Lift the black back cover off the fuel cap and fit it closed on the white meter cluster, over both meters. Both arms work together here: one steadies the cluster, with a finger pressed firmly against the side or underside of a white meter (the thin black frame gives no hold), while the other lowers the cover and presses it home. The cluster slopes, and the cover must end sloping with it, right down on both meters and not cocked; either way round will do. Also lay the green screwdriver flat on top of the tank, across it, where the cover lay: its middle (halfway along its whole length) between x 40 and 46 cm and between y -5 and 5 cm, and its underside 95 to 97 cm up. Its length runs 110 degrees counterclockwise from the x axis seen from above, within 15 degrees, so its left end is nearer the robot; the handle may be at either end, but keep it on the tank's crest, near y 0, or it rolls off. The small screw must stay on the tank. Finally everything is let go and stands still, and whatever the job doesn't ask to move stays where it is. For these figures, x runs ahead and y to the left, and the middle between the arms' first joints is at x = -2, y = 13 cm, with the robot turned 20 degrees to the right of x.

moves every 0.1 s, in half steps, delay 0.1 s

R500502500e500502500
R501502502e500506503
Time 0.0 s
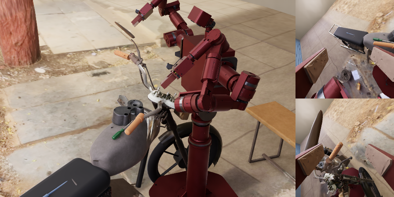C528 R478665810428564473504544590074e528663885 L516665594428565476501535594074e553669565

R498506504500496497500e500512503
R498512507502494496500e499518506
R497518510499494496500e500526507
R496524511501492494500e502534509
R495530514502490493500e502536509
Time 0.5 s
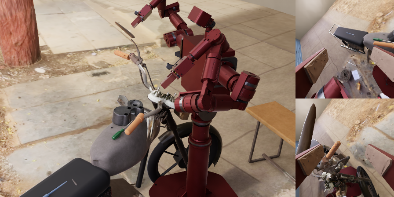C528 R477669812431566471501541591074e528668886 L516665594428565476501535594074e553669565

R494534515502490493500e504542509
R495538516501488494500e504548509
R496544518501486492500e507554510
R496548518500486490500e509556508
R498552517501484492500e512560506
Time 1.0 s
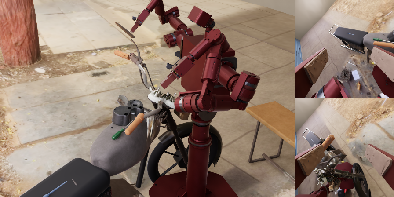C528 R475680817439572466493538592074e530680888 L516665594428565476501535594074e553669565

R501560517501482492500e516566505
R505562516498480491500e520570503
R507566515497480492500e523572500
R510568513497478492500e528574497
R516572511497478492500e532572493
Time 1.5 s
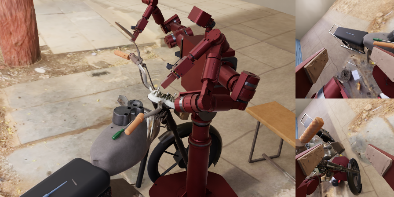C528 R476698821452576457477537590074e535698889 L516665594428565476501535594074e553669565

R519576508495476494500e537574489
R522578506492476493500e542574486
R527576502491476494500e547572482
R533578497490476497500e552572476
R538578494489476498500e557570472
